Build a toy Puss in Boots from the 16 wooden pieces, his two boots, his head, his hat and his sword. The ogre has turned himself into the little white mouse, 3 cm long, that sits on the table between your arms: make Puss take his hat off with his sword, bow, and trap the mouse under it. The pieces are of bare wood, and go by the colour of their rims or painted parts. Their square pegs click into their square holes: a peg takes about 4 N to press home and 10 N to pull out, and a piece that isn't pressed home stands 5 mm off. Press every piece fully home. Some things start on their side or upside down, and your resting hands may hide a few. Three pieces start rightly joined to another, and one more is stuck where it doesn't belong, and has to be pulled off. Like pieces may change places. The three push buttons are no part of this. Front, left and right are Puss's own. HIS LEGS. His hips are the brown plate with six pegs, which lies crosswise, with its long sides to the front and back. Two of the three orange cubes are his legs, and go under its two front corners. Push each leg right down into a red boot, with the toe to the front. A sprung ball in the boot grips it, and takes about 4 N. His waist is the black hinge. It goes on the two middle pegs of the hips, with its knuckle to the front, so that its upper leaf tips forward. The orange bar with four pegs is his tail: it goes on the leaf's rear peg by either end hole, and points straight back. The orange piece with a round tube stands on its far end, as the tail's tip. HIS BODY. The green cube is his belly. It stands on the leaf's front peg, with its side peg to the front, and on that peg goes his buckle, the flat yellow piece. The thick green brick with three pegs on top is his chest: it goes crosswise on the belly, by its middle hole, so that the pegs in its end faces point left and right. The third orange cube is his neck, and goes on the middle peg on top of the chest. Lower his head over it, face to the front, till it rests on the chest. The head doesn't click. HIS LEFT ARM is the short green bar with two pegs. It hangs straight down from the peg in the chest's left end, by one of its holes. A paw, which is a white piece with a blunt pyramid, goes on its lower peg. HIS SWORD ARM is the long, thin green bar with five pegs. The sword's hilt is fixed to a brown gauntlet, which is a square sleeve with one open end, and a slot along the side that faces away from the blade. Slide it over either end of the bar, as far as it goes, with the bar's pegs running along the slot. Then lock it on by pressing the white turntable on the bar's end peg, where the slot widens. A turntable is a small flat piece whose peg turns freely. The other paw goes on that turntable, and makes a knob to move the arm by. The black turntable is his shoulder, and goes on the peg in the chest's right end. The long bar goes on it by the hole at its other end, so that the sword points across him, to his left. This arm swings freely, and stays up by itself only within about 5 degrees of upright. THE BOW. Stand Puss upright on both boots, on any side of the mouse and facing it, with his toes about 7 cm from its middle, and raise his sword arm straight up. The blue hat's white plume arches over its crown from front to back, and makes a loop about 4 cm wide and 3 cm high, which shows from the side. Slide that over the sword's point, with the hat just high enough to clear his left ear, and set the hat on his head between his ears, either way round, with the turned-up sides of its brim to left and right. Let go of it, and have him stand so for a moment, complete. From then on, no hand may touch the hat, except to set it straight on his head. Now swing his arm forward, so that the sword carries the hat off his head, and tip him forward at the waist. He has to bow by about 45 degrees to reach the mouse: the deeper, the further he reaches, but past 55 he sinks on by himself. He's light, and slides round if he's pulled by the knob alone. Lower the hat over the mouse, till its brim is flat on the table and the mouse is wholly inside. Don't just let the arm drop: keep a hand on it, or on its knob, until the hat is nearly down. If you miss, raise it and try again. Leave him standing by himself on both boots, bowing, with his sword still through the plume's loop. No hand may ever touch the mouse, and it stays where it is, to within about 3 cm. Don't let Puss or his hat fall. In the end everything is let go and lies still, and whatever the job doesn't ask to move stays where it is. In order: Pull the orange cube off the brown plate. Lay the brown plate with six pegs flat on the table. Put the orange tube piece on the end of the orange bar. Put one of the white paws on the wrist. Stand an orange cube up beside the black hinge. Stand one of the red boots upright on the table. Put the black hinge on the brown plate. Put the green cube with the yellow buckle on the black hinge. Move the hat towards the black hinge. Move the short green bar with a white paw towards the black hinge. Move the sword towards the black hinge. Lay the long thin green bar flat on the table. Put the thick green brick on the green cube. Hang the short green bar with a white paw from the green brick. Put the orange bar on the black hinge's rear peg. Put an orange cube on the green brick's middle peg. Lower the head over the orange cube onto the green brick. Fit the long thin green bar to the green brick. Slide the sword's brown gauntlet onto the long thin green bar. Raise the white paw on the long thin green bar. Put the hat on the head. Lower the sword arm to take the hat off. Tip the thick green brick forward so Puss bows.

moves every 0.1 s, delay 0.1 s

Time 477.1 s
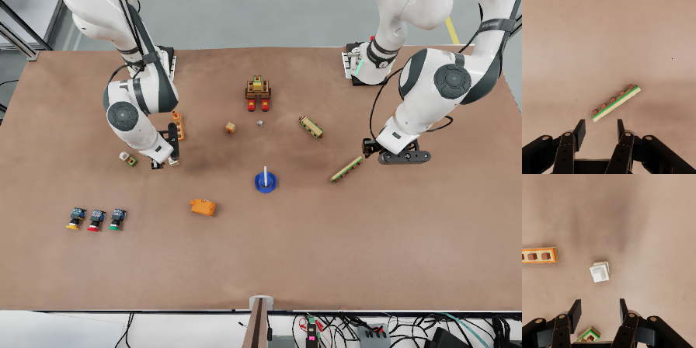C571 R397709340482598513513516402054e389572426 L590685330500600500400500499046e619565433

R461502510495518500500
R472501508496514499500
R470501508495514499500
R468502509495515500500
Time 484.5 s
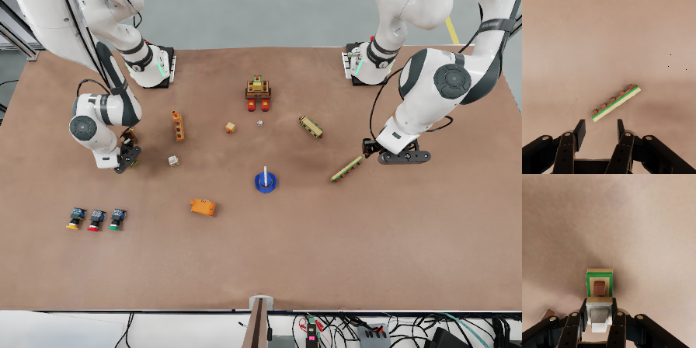C571 R350732351478596517444501417032e379576411 L590685330500600500400500499046e619565433

R499502498499499500469
R499502498499500500469
R499502498
R499502498
R499502498
R499502498
R499496498
R499490498
R499466498
R499442498
R501444500
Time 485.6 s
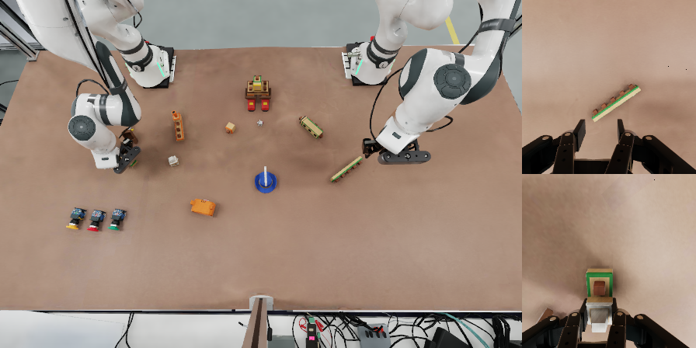C571 R348729349476596516445500417032e378575414 L590685330500600500400500499046e619565433

R505454504
R506471508
R503485511
R501492512
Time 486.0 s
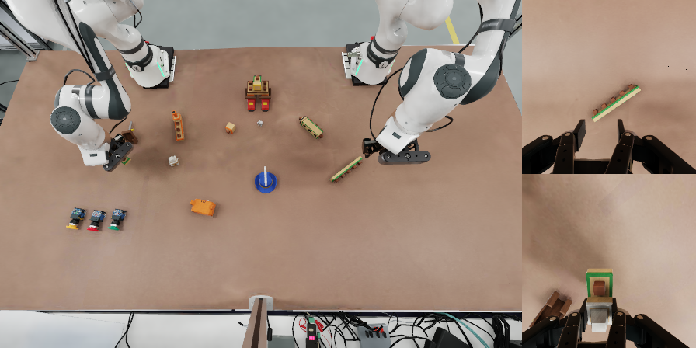C571 R349719347479597515445501417032e374570420 L590685330500600500400500499046e619565433

R500494512
R501493509
R502493505
R502493502
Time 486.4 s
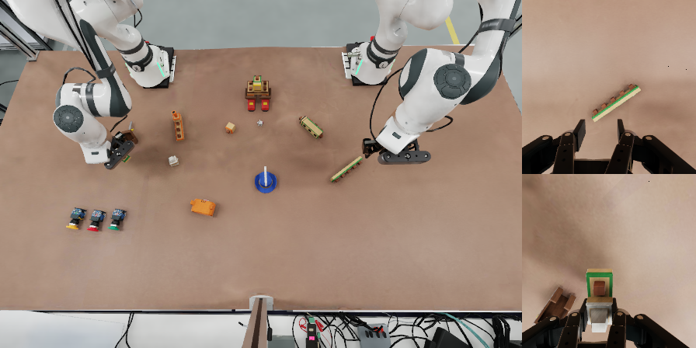C571 R349719350477596516444501417032e374570421 L590685330500600500400500499046e619565433

R501495501
R500498500
hold
R500502499
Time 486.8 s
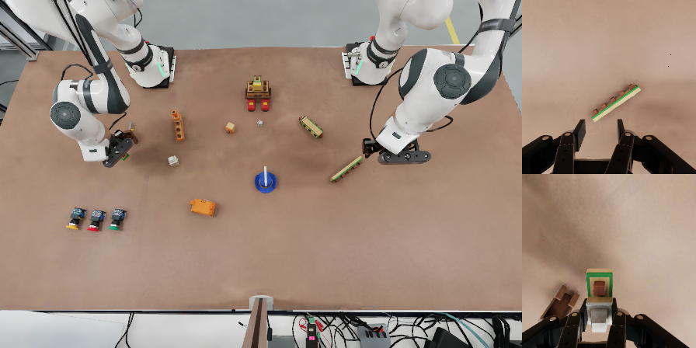C571 R350717351478596516444501417032e372569423 L590685330500600500400500499046e619565433

R499502499
R499502498
R499502498
R499502498
R499502498
R499502498
R499502498
R508496499498507500490
R516491499496515500490
R530488500494521499490
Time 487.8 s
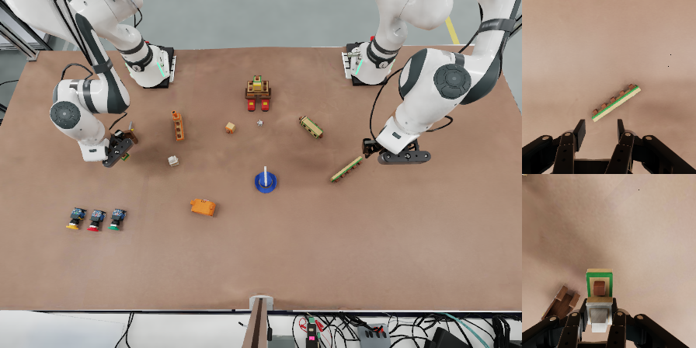C571 R350717351478596516439499421032e372568424 L590685330500600500400500499046e619565433

R543486501494523498490
R539486502495518497490
R543488504496517496490
R546489506496518495490
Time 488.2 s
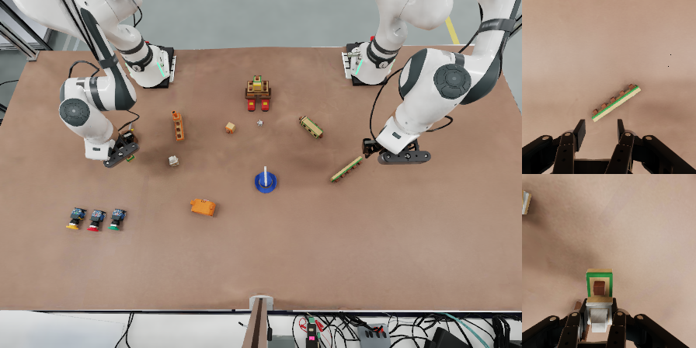C571 R360715350479597514425493434032e373568426 L590685330500600500400500499046e619565433

R545491507496518495490
R549492507497518495490
R552493508497519495490
R552494508497519494490
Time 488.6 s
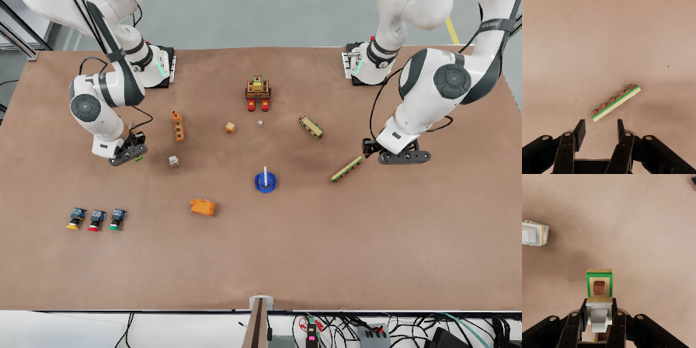C571 R372714350482598512415491449032e374567428 L590685330500600500400500499046e619565433

R554494507497519495490
R554494506497519495490
R555493505497519495490
R556493503497519495490
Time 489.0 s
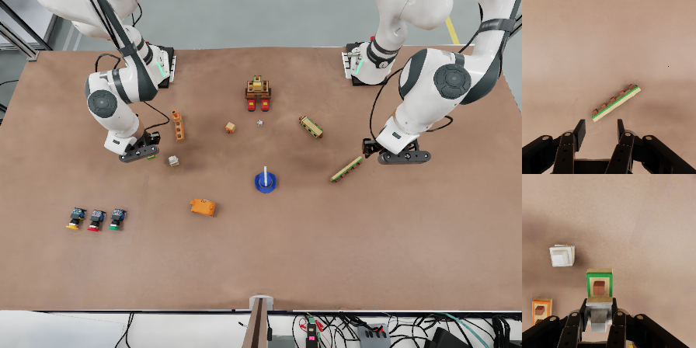C571 R387714352486598511407491465032e376567429 L590685330500600500400500499046e619565433

R555494502497518495490
R555495502498518495490
R541496501499514496490
R540498500499514496490
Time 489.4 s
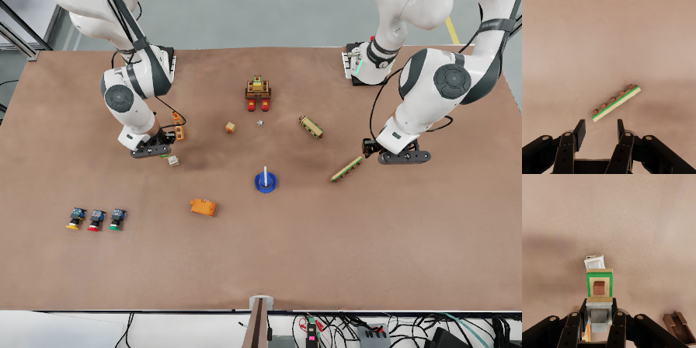C571 R402713354491599510402493481032e378567430 L590685330500600500400500499046e619565433

R542500499499515497490
R548502499499517497490
R541503498499514498490
R543505498499514498490
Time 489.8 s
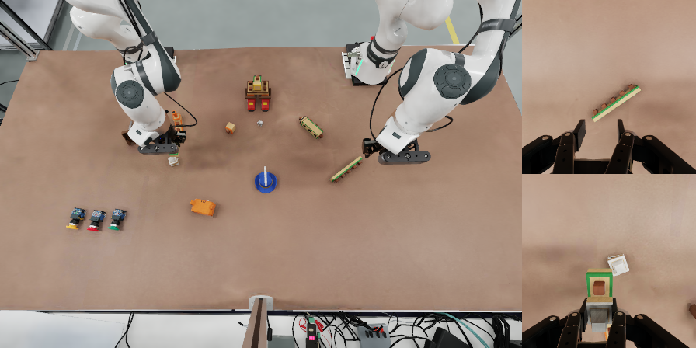C571 R413712355495599509400495496032e381567431 L590685330500600500400500499046e619565433

R544506497499515498490
R549506497499517497490
R541506496499513498490
R543507495499513498490
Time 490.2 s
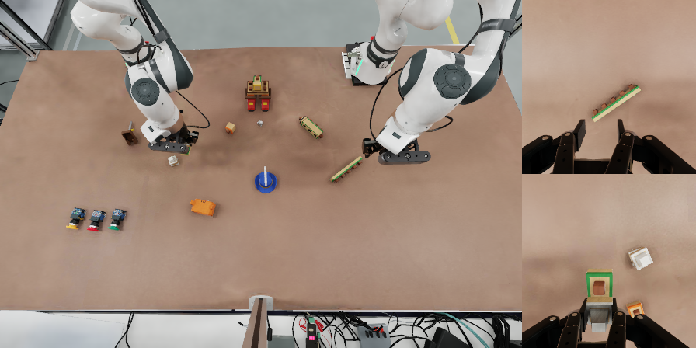C571 R425712356497600509401496510032e385569431 L590685330500600500400500499046e619565433

R545507495499515498490
R551507495499517497490
R542507495499513497490
R543508496499513497490
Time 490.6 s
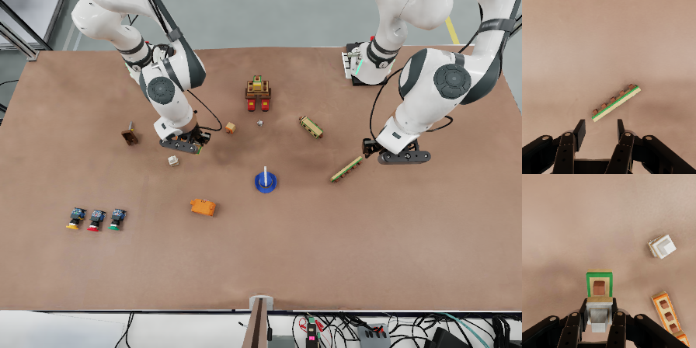C571 R437712357500600508403498523032e390571430 L590685330500600500400500499046e619565433

R545508495499515497490
R551508495499517497490
R543507495499514497490
R545508495499514497490
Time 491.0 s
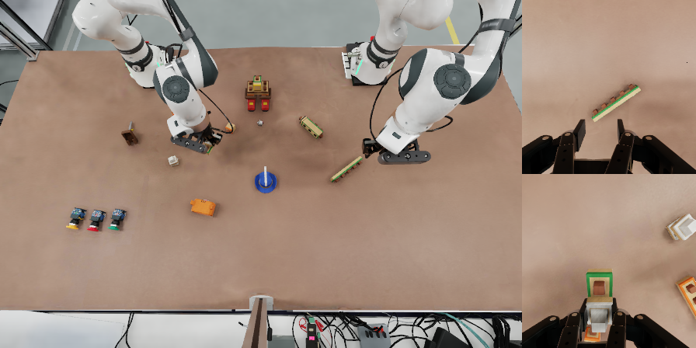C571 R448713357502600508407499536032e395573430 L590685330500600500400500499046e619565433

R547509495499515497490
R552509495499517497490
R543508495499513497490
R545509495500513497490
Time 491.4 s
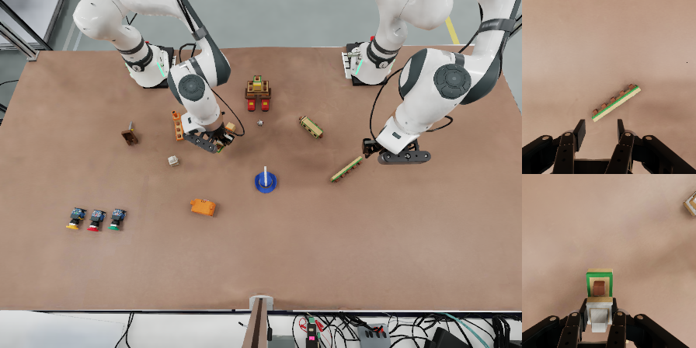C571 R460714358504600507413501549032e401576430 L590685330500600500400500499046e619565433

R547510495500515497490
R552509495500517496490
R543509496500514497490
R545510497500514497490
